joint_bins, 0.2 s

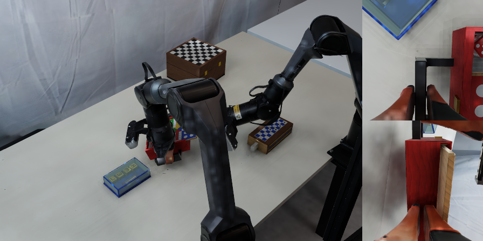R joints 44 118 -46 0 -43 -88, 349 41 76, 66 63 -41, 30 27 91, 0. L joints -10 117 -76 -12 61 -55, 329 158 57, -13 -12 -98, 69 -72 0, 10. Camera -301 715 870, 56 -54 -63, -70 -72 0

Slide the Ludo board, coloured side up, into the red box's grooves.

127 124 134 127 126 128 0 128 128 128 128 128 128 0
